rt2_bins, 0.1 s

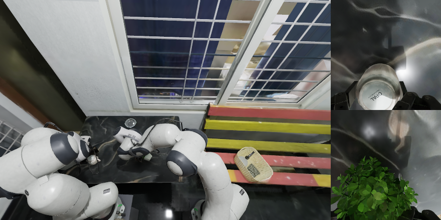R 334 113 45, -8 -47 -88, 85 -50 19, 67. L 294 525 44, 1 -1 -100, 72 -69 1, 70. Camera -47 -20 1081, 64 0 -77, 4 -100 3

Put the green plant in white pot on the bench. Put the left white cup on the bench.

0 127 117 128 123 120 116 179 128 128 128 128 128 128 167
